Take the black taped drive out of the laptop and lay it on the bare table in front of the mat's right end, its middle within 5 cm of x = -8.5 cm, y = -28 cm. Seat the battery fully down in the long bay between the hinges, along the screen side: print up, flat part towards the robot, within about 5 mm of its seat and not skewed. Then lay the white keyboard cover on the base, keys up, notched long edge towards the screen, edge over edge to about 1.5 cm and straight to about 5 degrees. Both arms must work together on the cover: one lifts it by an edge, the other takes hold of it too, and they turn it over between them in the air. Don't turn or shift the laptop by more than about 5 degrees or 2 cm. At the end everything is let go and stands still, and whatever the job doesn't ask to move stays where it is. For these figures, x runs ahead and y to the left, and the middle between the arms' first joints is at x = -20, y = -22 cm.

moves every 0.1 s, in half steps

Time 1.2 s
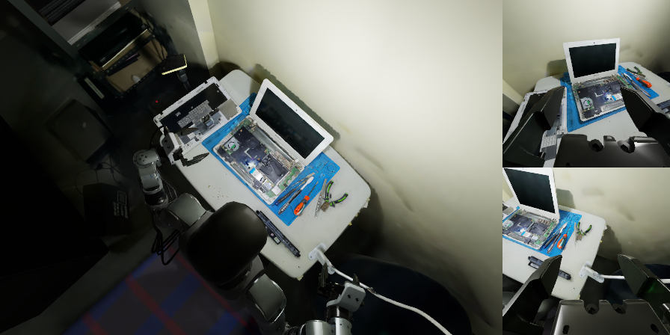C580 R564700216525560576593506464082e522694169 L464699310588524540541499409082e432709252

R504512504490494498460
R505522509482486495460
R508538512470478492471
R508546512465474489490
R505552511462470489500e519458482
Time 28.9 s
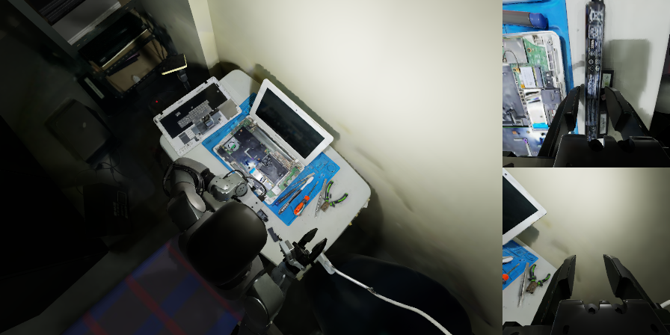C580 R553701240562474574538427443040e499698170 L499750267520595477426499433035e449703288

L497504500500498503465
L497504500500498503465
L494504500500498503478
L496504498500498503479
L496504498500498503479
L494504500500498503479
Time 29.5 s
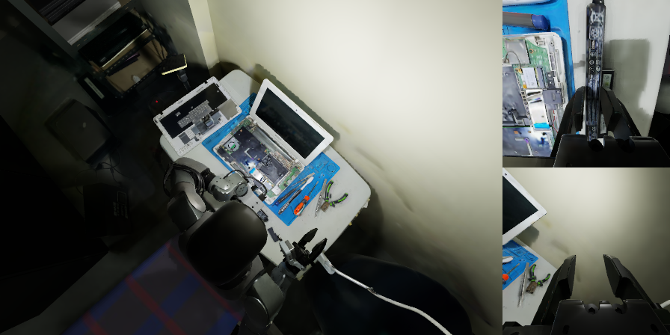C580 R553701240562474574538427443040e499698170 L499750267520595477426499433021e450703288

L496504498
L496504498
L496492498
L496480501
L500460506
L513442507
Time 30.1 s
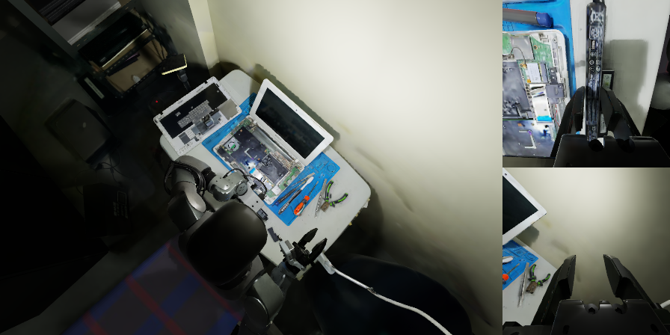C580 R553701240562474574538428442040e499698170 L499747269519596479427499431021e451702289

L510456504
L501478499
L497494494
L500494497
L502494496
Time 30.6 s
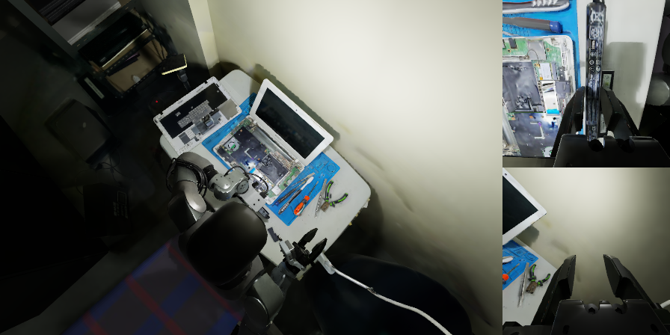C580 R553701240562474574538428442040e499698170 L500743270519596479427499431021e453700291

L502494496
L501496499
L503496500
hold
hold
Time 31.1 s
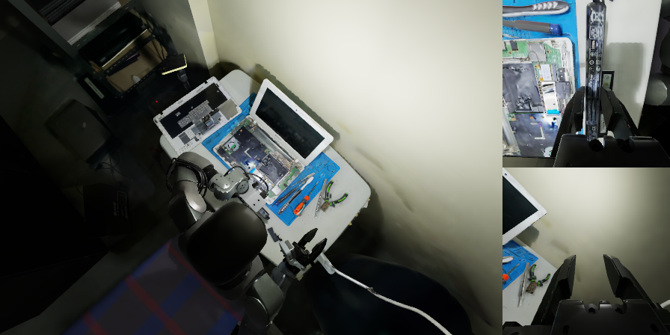C580 R553701240562474574538428442040e499698170 L500743269519596478427498432021e453700292

L511498523501500499504
L522496546503500497500
L530496566504498496500
L534494567503498494500
L534494570503498494500
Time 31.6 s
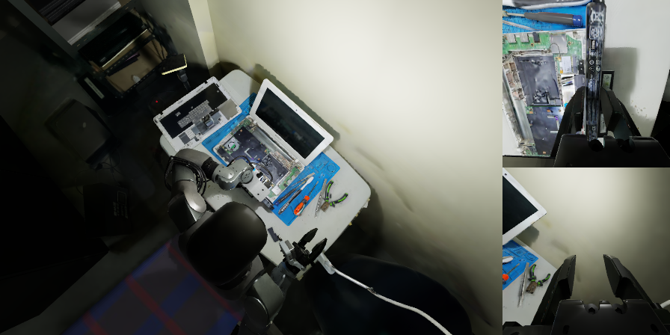C580 R553701240562474574538428442040e499698170 L504742278521596479427501432021e452698293

L535492572503498494500
L532494571
L531494570504498496500
L528496567504496496500
L527496566504496496500
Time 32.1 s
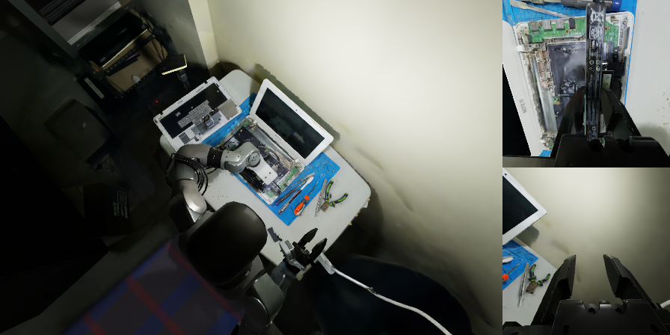C580 R553701240562474574538428442040e499698170 L511741293524595482427506432021e455694296

L527498563
L528498559502498496500
L526500556
L523500553502498496500
L521500551503496494500
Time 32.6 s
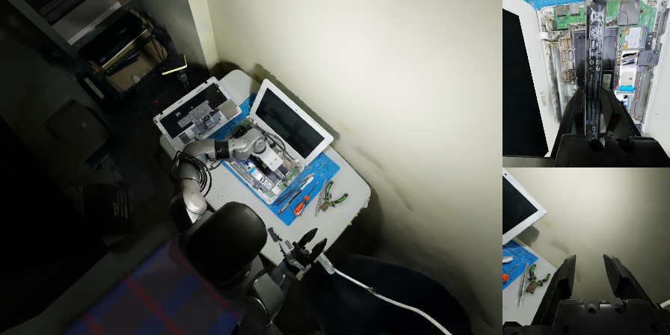C580 R553701240562474574538428442040e499698170 L516741305526595484427508432021e460693297

L521500549503496494500
L521500549504496496500
L521500549504496496500
L519500546
L515502544
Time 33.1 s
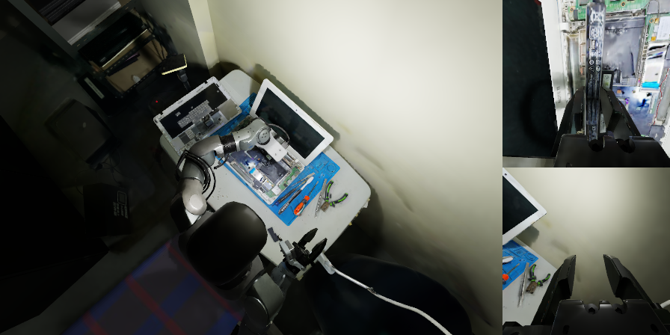C580 R553701240562474574538428442040e499698170 L521742313528595484429510431021e465692297

L513502543504498499500
L513502540
L513500537506498497500
L510500537506498497500
L505500526
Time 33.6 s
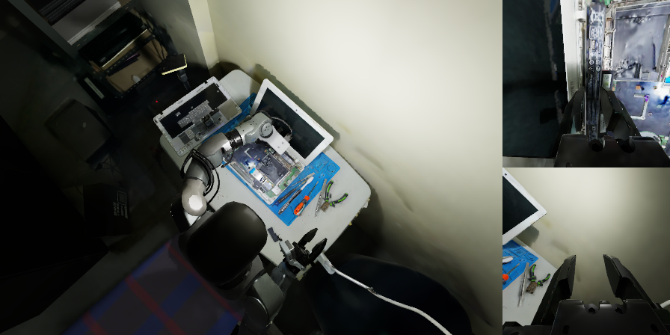C580 R553701240562474574538428442040e499698170 L523743319529595486429512431021e470691297

L502498517
L501496510
L503494509
L504494507
L504494507
L504496507
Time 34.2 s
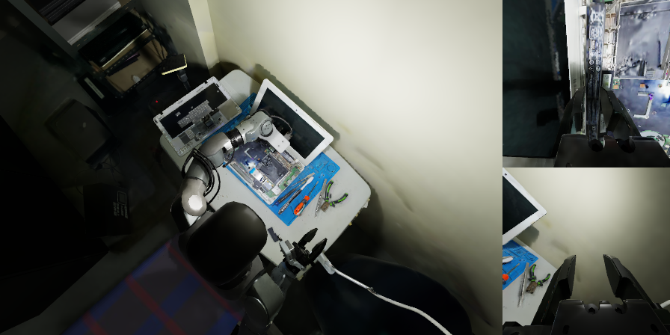C580 R553701240562474574538428442040e499698170 L523743320530595487429513431021e471690297

L501498504
hold
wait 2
L504500502
L507502502499498499500
L504508502
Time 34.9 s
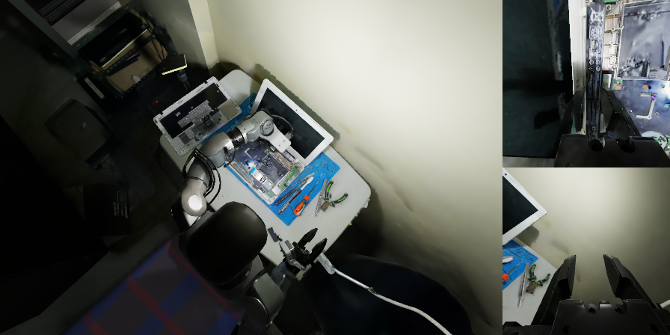C580 R553701240562474574538428442040e499698170 L524743321530595487430513430021e472690297

L501514499
L501516499
L499518499
L497518500
L499518499
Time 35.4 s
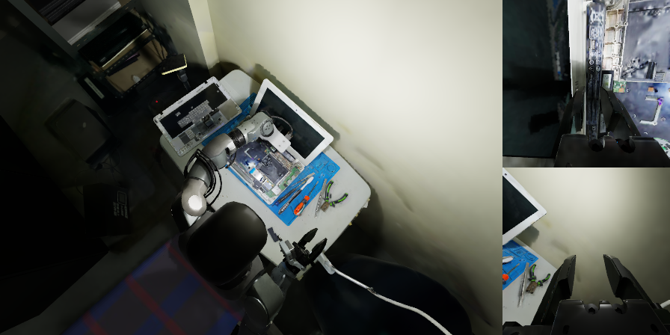C580 R553701240562474574538428442040e499698170 L525746321531594487430514430021e474691296

L499514499
L499508499
hold
hold
hold
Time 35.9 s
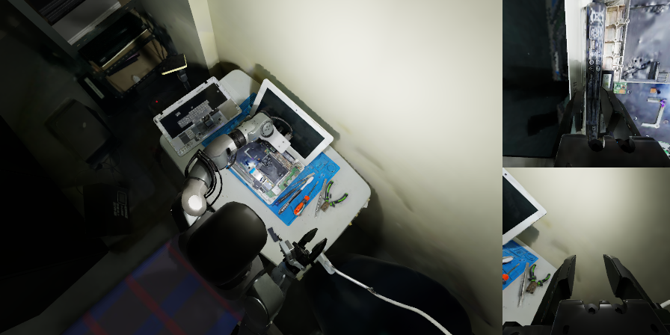C580 R553701240562474574538428442040e499698170 L524747321531594487430513430021e475691296

L499502499499500501514
L499502499499500501509
hold
L497504497
hold
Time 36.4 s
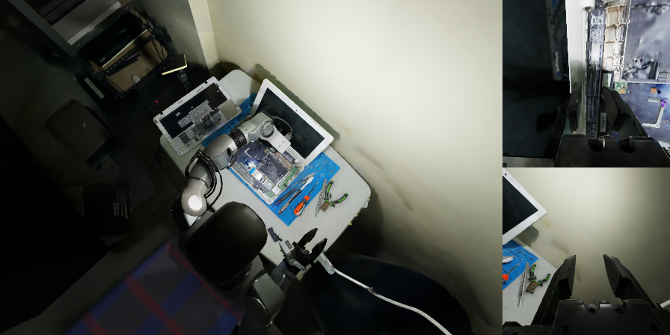C580 R553701240562474574538428442040e499698170 L524747321530594487430513430030e475691296

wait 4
L500492500
L500484500
L499476499
L496472498
L494470494
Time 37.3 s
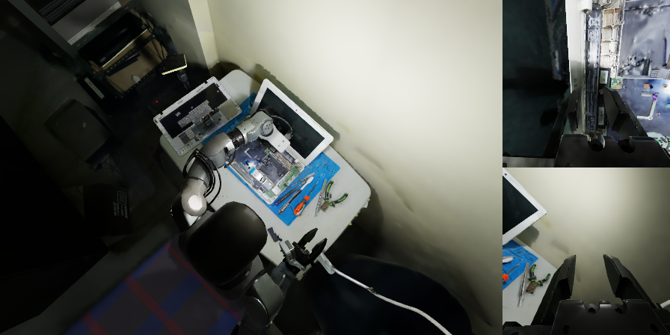C580 R553701240562474574538428442040e499698170 L523744321529595488429512430030e472690297

L493466493
L493464490
L492462488
L497472491
L502484496
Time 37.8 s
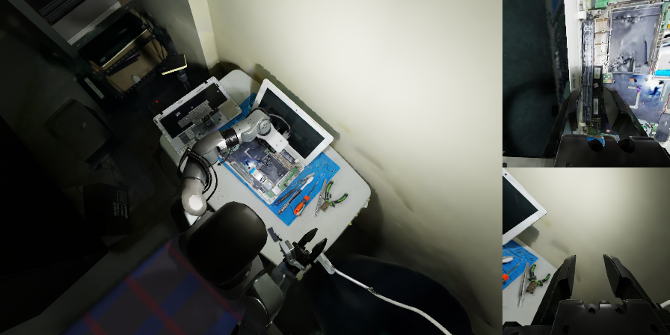C580 R553701240562474574538428442040e499698170 L521738320529595487429512430030e467689298

L503492497
L503494500
L503494500
L501496501
hold
